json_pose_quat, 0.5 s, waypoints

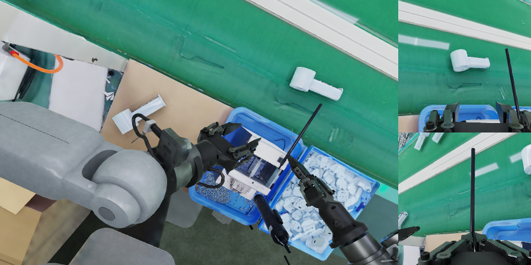R 390 -231 224, 40 67 -62, 7 -70 -71, 5. L 402 -109 252, 45 -56 -69, -16 -82 55, 54. Camera 436 30 760, -15 -9 -98, 43 -90 1
{"right": {"position": [0.390, -0.231, 0.224], "rotation": [0.385, -0.899, 0.047, -0.203], "gripper": 0.005}, "left": {"position": [0.402, -0.109, 0.252], "rotation": [0.302, 0.920, -0.004, 0.248], "gripper": 0.054}}

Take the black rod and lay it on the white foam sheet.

{"right": {"position": [0.390, -0.209, 0.227], "rotation": [0.398, -0.895, 0.047, -0.199], "gripper": 0.000}, "left": {"position": [0.431, -0.167, 0.258], "rotation": [0.359, 0.903, 0.061, 0.229]}}
